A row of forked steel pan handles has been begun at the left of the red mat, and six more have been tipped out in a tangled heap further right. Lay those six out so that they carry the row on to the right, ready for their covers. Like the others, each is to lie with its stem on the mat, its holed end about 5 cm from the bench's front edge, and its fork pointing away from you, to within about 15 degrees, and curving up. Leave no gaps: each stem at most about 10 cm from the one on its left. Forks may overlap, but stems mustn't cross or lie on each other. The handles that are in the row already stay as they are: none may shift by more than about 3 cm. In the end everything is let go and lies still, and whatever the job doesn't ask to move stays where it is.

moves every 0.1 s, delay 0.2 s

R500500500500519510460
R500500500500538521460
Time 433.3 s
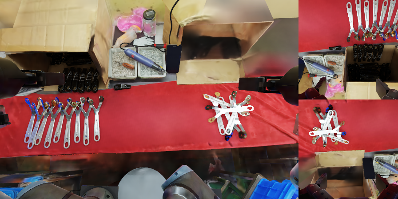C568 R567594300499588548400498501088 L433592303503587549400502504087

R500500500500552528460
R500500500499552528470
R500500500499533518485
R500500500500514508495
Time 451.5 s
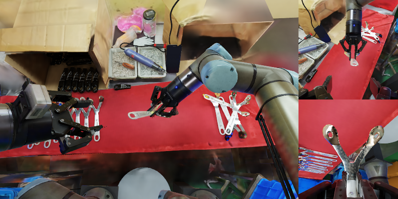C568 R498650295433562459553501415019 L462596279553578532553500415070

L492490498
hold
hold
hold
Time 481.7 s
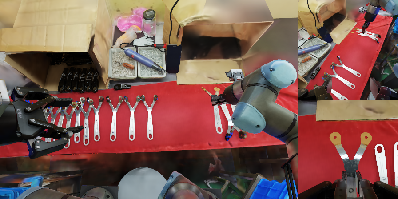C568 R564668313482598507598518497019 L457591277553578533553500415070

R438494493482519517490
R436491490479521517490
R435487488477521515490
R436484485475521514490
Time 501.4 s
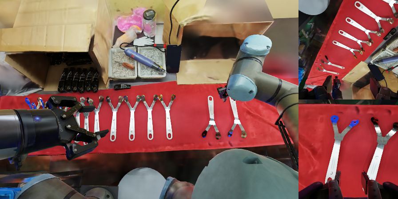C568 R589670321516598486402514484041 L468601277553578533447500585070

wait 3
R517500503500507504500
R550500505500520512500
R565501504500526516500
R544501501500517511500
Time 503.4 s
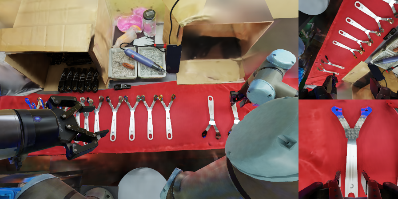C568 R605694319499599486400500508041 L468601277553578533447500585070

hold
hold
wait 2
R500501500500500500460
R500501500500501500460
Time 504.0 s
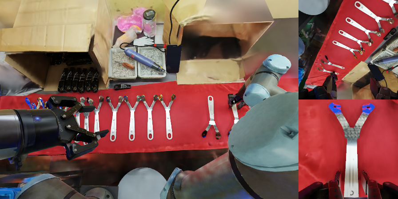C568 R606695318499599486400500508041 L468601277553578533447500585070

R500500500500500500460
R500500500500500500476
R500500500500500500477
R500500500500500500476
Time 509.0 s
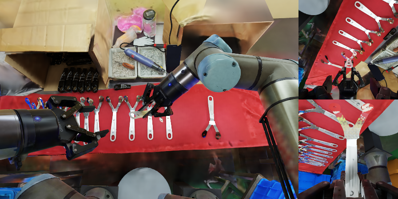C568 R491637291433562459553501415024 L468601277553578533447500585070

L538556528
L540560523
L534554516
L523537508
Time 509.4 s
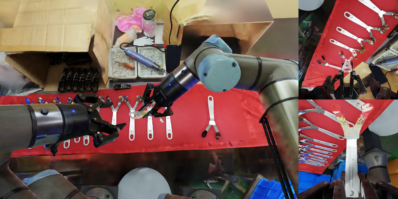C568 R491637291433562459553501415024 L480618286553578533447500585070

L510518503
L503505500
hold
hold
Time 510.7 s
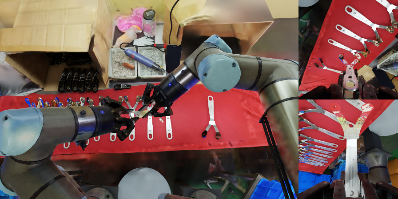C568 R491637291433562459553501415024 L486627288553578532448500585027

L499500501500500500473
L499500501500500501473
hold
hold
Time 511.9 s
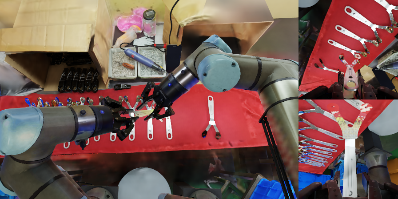C568 R491637291433562459553500415055 L486627288553579532448500585027

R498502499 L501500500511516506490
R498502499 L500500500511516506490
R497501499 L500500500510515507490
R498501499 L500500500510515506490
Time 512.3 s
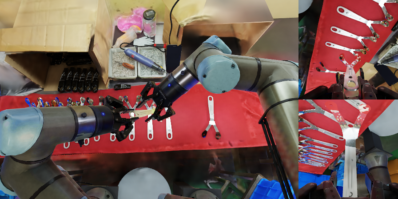C568 R491637291433562459553501415055 L486627288553578533463487592027

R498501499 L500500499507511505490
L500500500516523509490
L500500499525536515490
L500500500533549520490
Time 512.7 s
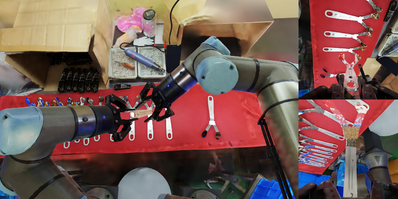C568 R490638291433562459553500415055 L486627288553579533481474595027

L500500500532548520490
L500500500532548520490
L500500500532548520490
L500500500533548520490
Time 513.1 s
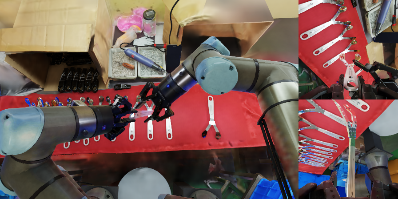C568 R490638291433562459553501415055 L486627288553578533545442567027

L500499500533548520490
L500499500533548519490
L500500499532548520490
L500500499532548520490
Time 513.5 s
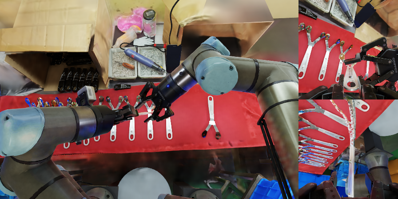C568 R490638291433562459553501415055 L486627288553578533583444500027

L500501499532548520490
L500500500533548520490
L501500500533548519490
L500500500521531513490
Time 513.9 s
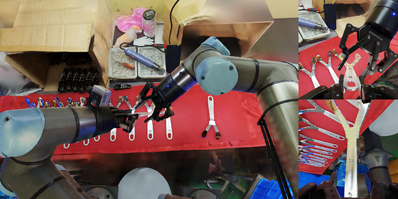C568 R490638291433562459553501415055 L486627288553578533567485427027

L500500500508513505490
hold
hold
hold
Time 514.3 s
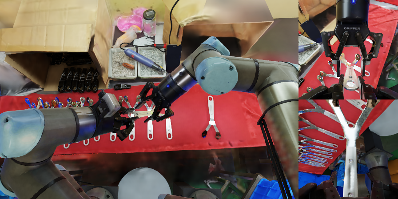C568 R490638291433562459553501415055 L486627288553578533553500415027

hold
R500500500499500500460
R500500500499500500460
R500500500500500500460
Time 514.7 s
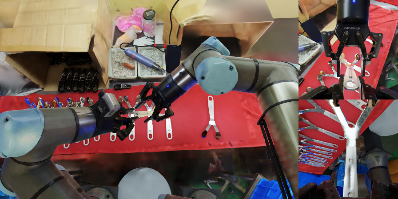C568 R490638290433562459553500415054 L486627288553578533553500415027

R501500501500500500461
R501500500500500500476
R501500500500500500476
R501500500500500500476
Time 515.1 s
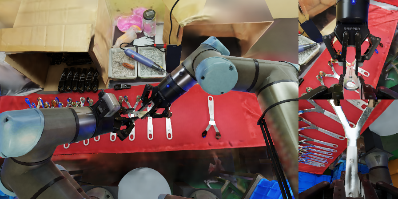C568 R490638291433562459553500415024 L486627288553578533553500415027

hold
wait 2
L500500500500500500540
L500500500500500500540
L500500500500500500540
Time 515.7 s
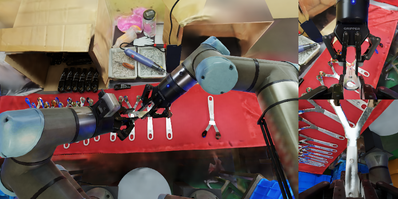C568 R490638291433562459553500415024 L486627288553578533553500415027

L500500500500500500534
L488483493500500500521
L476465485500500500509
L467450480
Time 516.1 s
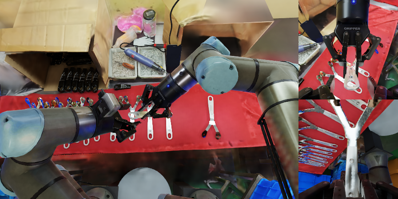C568 R490638290433562459553500415024 L485626288553578532553500415070

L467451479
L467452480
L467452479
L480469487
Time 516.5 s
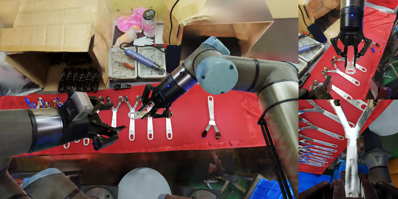C568 R490638291433562459553500415024 L473608280553578533553500415070

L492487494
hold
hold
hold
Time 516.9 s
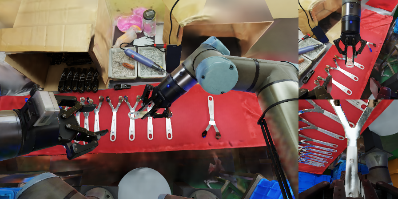C568 R490638291433562459553500415024 L468600277553578533553500415070

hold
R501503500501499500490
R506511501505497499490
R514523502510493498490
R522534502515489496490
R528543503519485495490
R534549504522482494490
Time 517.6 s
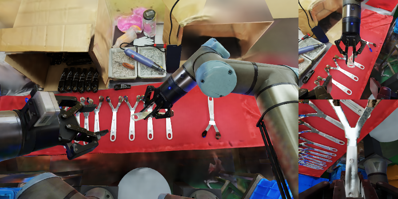C568 R496647292439569462561510421024 L468601277553578533553500415070

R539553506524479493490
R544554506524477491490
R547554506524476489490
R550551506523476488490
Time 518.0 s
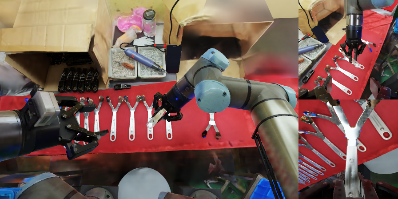C568 R508663294453583469578523442024 L468601277553578533553500415070

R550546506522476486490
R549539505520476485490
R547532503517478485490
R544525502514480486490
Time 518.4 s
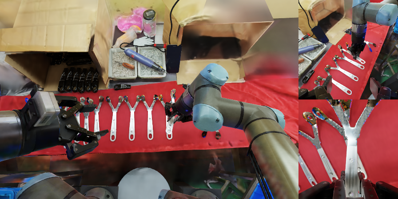C568 R526681296476596484595520475024 L468601277553578533553500415070

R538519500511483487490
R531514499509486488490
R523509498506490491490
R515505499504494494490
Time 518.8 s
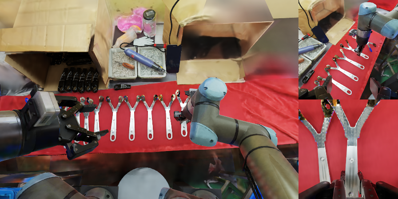C568 R541689297495600496600505500024 L468601277553578533553500415070

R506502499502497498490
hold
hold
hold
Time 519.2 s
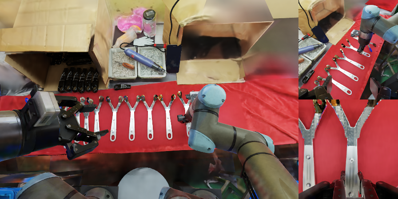C568 R544690296500600499600501505024 L468601277553578533553500415070

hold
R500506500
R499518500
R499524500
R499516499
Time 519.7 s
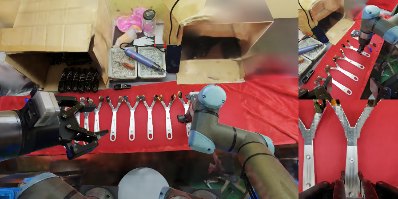C568 R544692297500600500600500505024 L468601277553578533553500415070

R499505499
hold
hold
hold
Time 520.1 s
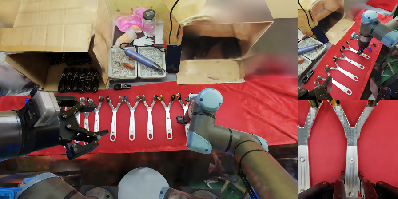C568 R544696296500600499600500505024 L468601277553578533553500415070

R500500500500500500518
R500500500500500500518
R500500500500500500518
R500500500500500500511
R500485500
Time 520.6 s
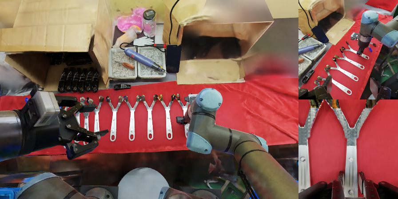C568 R544696296500600499600500505041 L468601277553578533553500415070

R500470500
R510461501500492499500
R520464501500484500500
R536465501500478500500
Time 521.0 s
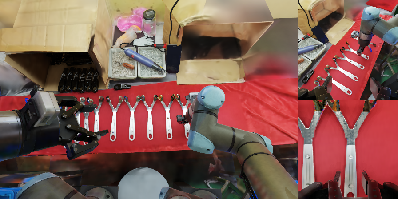C568 R544688296500600499600500507042 L468601277553578533553500415070

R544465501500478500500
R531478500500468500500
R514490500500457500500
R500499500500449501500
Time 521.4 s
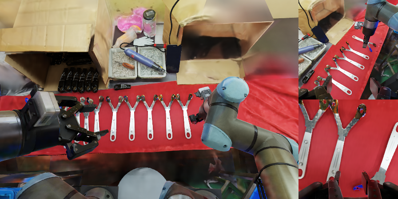C568 R558676296500600499593500537042 L468601277553578533553500415070

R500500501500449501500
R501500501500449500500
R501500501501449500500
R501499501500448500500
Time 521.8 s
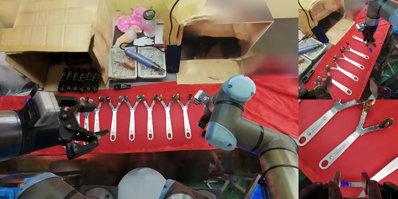C568 R558676296500600499544501590042 L468601277553578533553500415070

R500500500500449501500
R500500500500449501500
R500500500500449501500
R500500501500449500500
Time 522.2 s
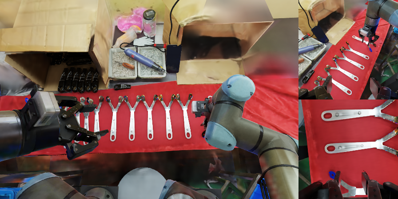C568 R558676296500600499488501599042 L468601277553578533553500415070

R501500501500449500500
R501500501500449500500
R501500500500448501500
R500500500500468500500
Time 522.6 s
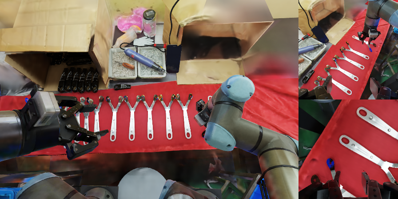C568 R558676296500600499425501566042 L468601277553578533553500415070

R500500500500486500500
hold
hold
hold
